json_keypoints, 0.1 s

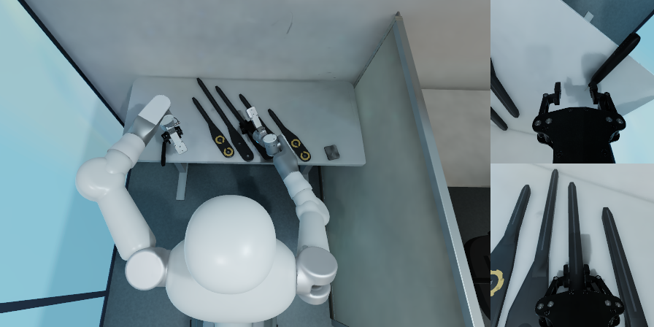R 690 -2 23, 70 49 -51, 58 -82 0, 24. L 554 312 92, 8 4 -100, -58 82 -1, 46. Camera -4 -19 1202, 38 0 -93, 5 -100 2
{"right": {"points": [605.9, -61.6, 84.3, 677.5, 15.8, 22.9, 702.8, -20.3, 22.8]}, "left": {"points": [545.0, 306.9, 211.2, 535.5, 339.1, 91.4, 573.4, 285.3, 92.0]}}

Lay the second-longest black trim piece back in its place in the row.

{"right": {"points": [605.7, -56.8, 88.3, 680.5, 16.9, 28.2, 698.8, -8.3, 28.1]}, "left": {"points": [544.8, 307.0, 211.2, 535.2, 339.3, 91.4, 573.4, 285.2, 92.0]}}
